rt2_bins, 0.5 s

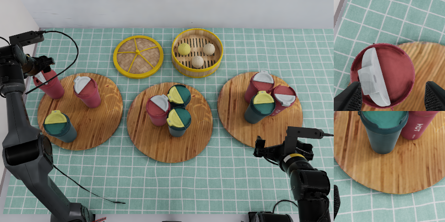R 229 -316 223, 67 -10 -74, -9 -99 5, 99. L 476 462 218, 41 14 -90, 33 -94 0, 53. Camera 6 1 969, 39 2 -92, 2 -100 -1

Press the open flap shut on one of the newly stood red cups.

0 128 128 128 128 128 128 1 135 132 122 128 128 129 255
